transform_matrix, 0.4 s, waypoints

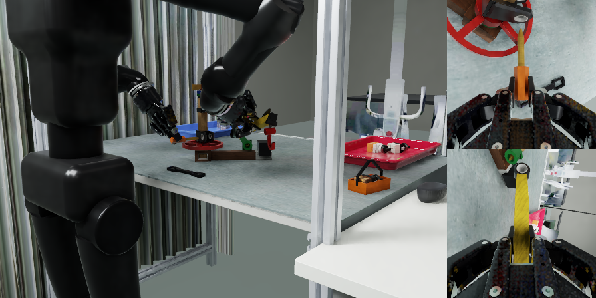R 401 -208 134, 90 6 -43, 43 10 90, 21. L 305 19 82, 28 -54 -79, -23 -84 50, 19. Camera -503 -952 289, 71 68 -19, 69 -72 -1
right matrix: -0.095 0.425 0.900 0.401 0.993 0.105 0.056 -0.208 -0.070 0.899 -0.432 0.134; gripper: 0.021
left matrix: 0.932 -0.226 0.284 0.305 -0.038 -0.839 -0.543 0.019 0.361 0.495 -0.790 0.082; gripper: 0.019

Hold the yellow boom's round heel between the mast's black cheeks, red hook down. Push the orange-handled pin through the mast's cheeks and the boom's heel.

right matrix: -0.269 0.305 0.914 0.383 0.919 0.364 0.149 -0.162 -0.287 0.880 -0.378 0.135; gripper: 0.010
left gripper: 0.006
